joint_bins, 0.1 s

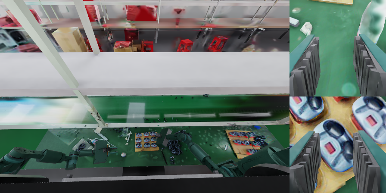R joints -95 96 91 -62 34 39 -70, 351 -112 61, 24 49 -84, 87 -50 -4, 24. L joints 71 61 16 -50 -46 -38 4, 254 236 72, 17 -82 -55, -98 -21 1, 25. Torso joints 170. Base. Camera 60 0 1007, 64 -2 -76, -2 -100 1

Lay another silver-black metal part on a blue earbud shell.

122 125 133 118 125 132 130 79 128 128 128 128 128 128 128 79 128 128 128 128
